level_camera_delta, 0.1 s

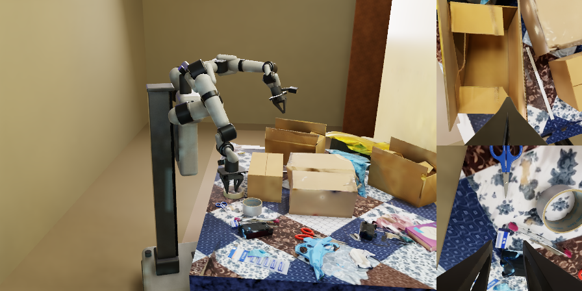R 53 754 1536, 0 100 0, 94 0 34, 35. L 338 576 2095, 34 93 -16, -44 0 -90, 0. Base. Camera 878, 0 34 94, 100 0 0

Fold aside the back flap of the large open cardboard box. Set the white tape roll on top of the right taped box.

R500500500500500500501 L500500500 B510502503
